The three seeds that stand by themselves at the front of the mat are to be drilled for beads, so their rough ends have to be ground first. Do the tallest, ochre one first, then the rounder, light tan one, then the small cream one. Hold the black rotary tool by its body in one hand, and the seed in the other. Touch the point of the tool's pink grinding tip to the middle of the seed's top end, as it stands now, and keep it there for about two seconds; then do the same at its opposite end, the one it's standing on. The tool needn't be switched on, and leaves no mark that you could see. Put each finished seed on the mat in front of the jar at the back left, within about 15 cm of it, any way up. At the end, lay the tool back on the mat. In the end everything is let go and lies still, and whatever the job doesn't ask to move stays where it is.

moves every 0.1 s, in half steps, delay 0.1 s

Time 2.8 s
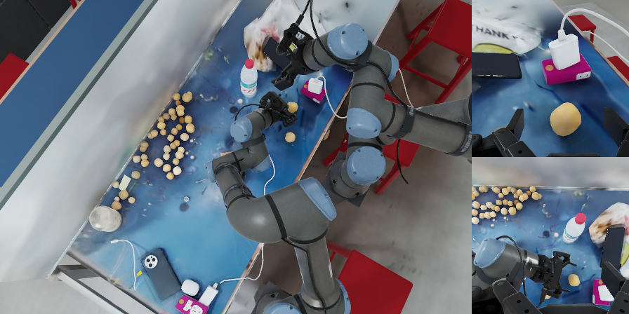C575 R530753382460588524549499587087 L549838393560557555568500426088

hold
hold
L504510501500500500487
L507518504500500500487
L507518502500500500487
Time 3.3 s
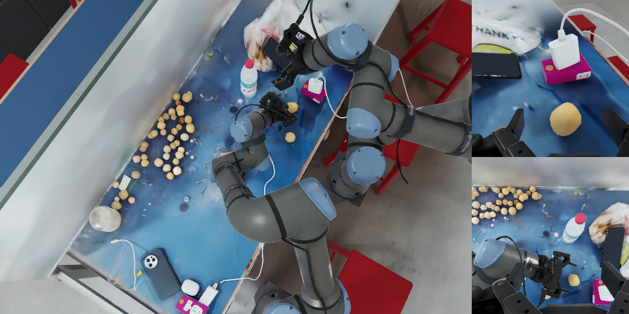C575 R530753382460588524549499587087 L549839393560557555568500426081

L505516505
L507518502
L507522502
L507518502
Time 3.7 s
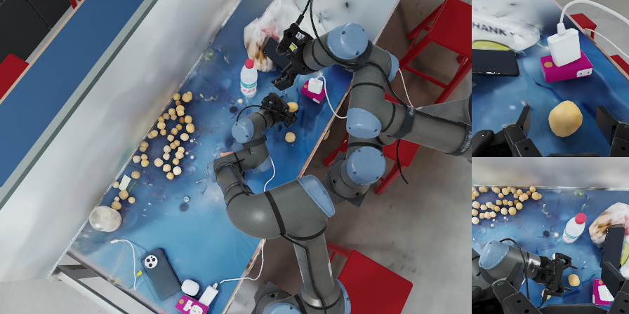C575 R530753382460588524549499587087 L551842393560557555568500426075

L505516503
L507516504
L505514503
L505512503
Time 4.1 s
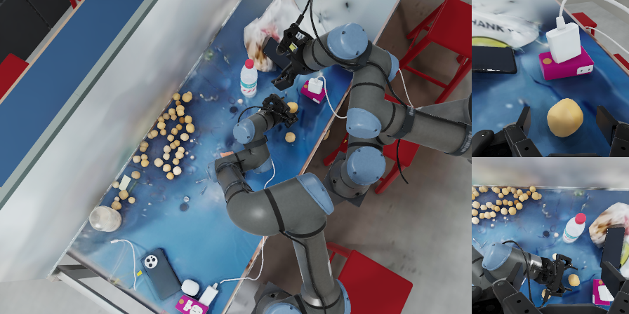C575 R530753382460588524549499587087 L552845394560557555568500426075

L505512503
L505512503
L505510503
L502508501
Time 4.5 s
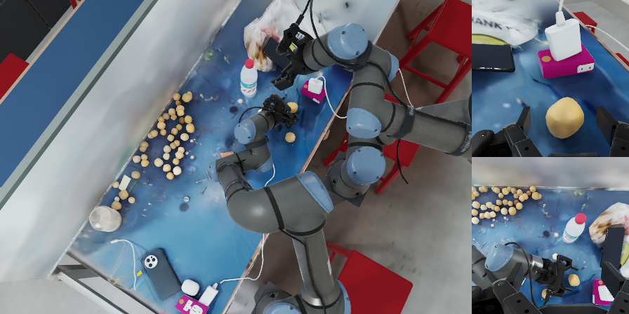C575 R530753382460588524549499587087 L552847394560557555568500426075

L502508501
L502508501
L502508501
L502506501
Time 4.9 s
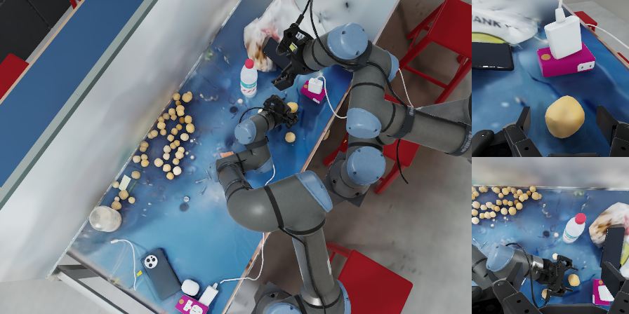C575 R530753382460588524549499587087 L553848394560557555568500426075

L502506501
L502506501
L502506501
L502506501
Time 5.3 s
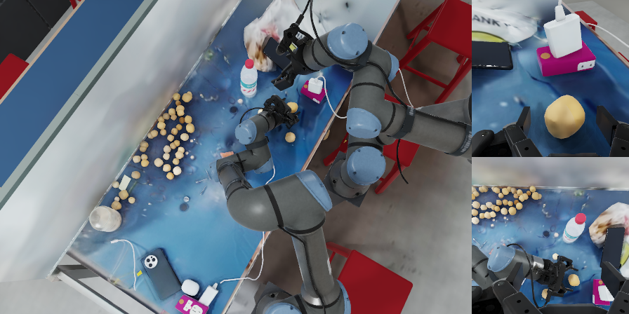C575 R530753382460588524549499587087 L553849394560557555568500426075

L502506501
L502506501
L502506501
L503506503
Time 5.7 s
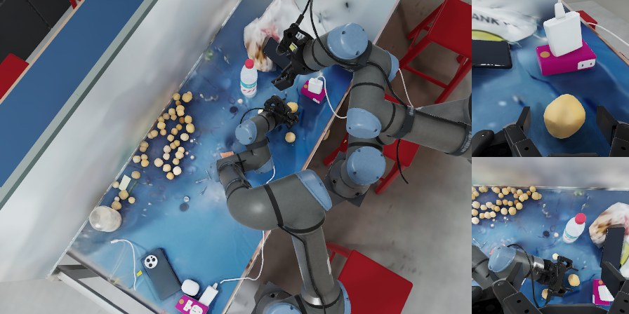C575 R530753382460588524549499587087 L553850394560557555568500426075

L502506501
L502504501
hold
hold
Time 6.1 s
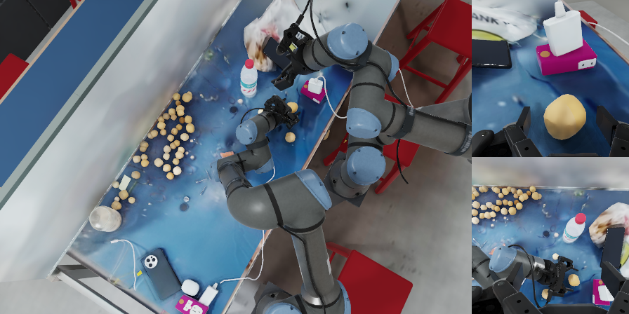C575 R530753382460588524549499587087 L554851395560557556568500426075

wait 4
L500500500500500500460
L500500500500500500460
L500500500500500500460
L500500500500500500460
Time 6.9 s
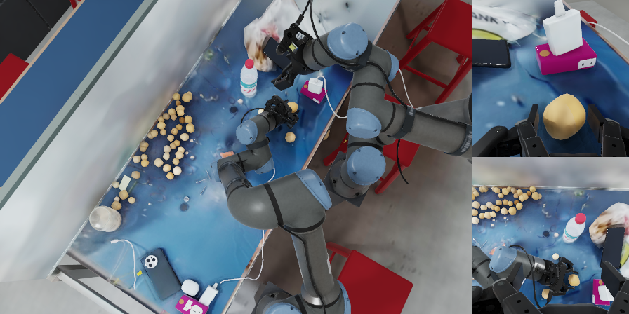C575 R530753382460588524549499587087 L554851395560557555568500426057

L500500500500500500460
L500500500500500500460
L500500500500500500460
hold
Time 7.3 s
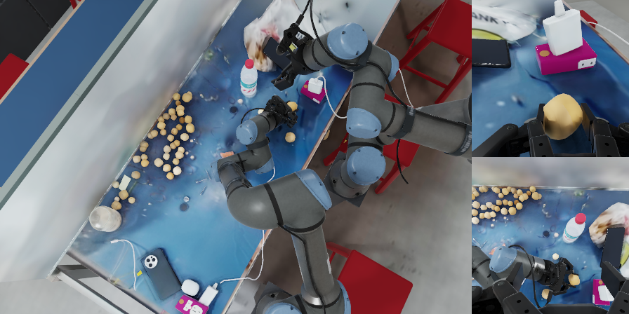C575 R530753382460588524549499587087 L554851395560557555568500426042

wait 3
L500490500
L500480500
L498470500499498506490
L498470499497496511490
L495472495494492524490
L492476494494488532490
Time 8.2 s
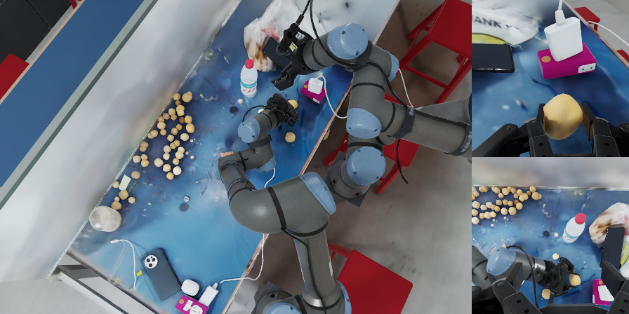C575 R530753382460588524549499587087 L553847395556561556569502428042

L490478492493486539490
L490480494493486537490
L495486495495492522490
L500492498498498509490
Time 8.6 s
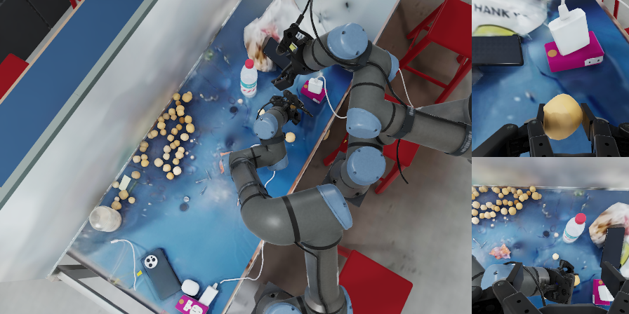C575 R530753382460588524549499587087 L552843394537574556573515433042

hold
hold
hold
hold
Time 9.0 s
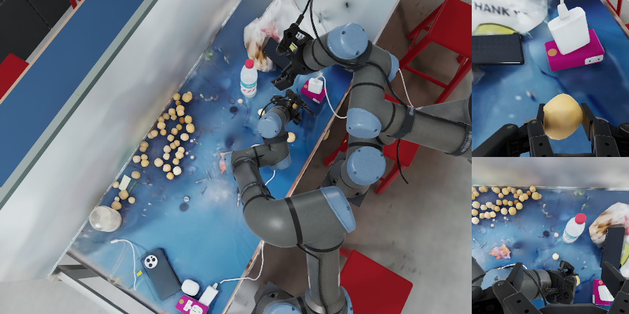C575 R530753382460588524549499587087 L552843393536575556572516433042

hold
L474498494501498506490
L408496477507492521490
L313492443512484542490
L230484397513476563490
L305486420507482546490
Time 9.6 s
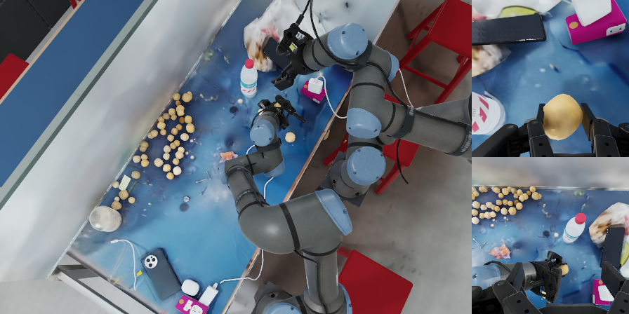C575 R530753382460588524549499587087 L531842387519577561573531439042

L286480383501478555490
L254468329496474567490
L284472341496476559490
L306462313487474557490
